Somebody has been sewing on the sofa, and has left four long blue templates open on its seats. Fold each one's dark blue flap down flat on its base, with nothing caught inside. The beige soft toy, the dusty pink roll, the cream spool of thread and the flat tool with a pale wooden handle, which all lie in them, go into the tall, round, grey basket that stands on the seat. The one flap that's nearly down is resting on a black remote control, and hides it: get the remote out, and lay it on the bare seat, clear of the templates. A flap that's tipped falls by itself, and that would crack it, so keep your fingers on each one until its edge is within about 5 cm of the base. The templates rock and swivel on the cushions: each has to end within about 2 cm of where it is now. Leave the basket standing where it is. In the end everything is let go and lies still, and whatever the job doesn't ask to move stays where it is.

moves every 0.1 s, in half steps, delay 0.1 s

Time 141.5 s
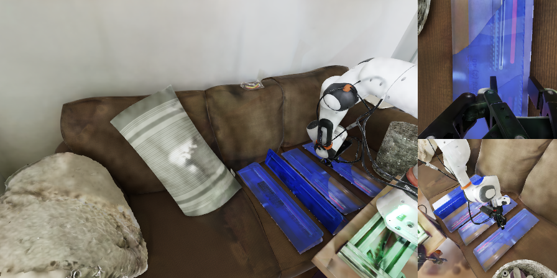C536 R700707477564577497428559463041e630562420

hold
R499504502
R499504502
R499504502
hold
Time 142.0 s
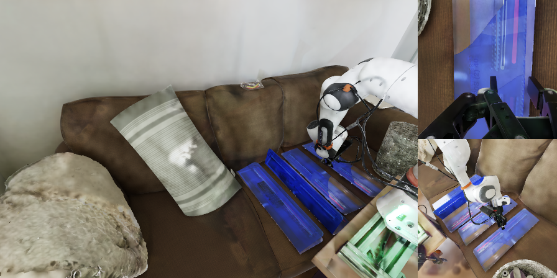C536 R701706477564577498428559463041e630562420

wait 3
R498482494
R497460490499500502500
R480436479498500507500
R461414469496500509500
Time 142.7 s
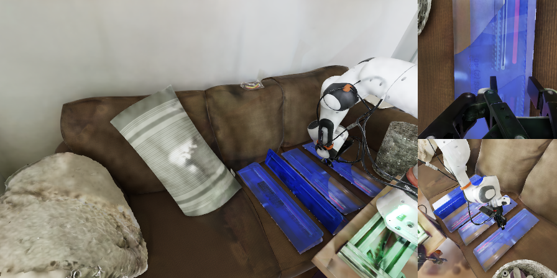C536 R701706477564577499428559463041e629561420

R439412456493502512500
R422416448492502515500
R412428441490500517500
R409438437488500518500
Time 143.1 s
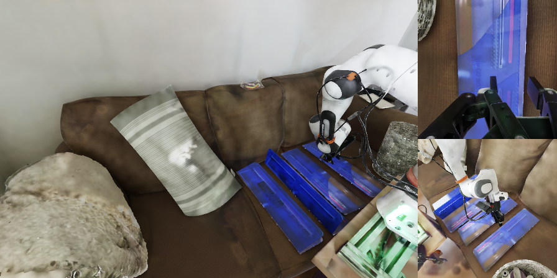C536 R694697474560580498425556463041e626550419

R411444437488500518500
R414446440490500517500
R416444442490500517500
R417444444490500517500
